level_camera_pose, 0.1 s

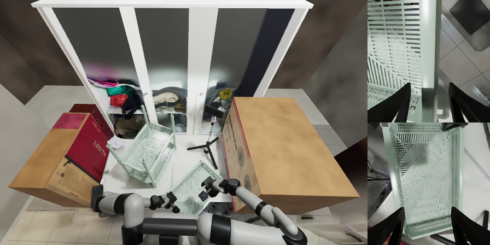R 135 1005 289, -36 93 7, -62 -29 73, 53. L -86 1251 273, 29 95 11, -69 29 -66, 44. Camera 1306, 0 77 64, 100 0 0
R534751322464593507438471573053 L478813318529595511431529434044

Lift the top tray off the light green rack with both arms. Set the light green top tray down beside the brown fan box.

R534751322464593507438471573054 L477811318529595512432529433045
